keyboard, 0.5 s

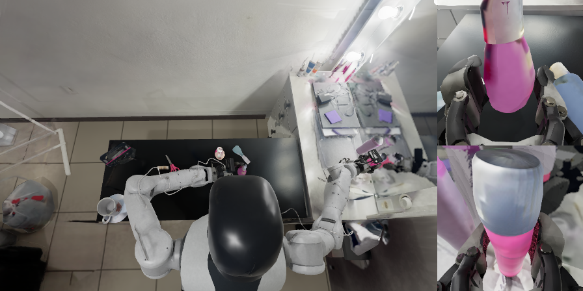R 832 1134 349, 92 14 36, 36 -1 -93, 44. L 130 1160 298, 97 16 16, 15 4 -99, 56. Camera 1259, 0 93 36, 100 0 0

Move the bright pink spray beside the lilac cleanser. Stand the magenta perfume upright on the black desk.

R> a1 f1 x44 L> d1 f27 k1 q1 l1 x41
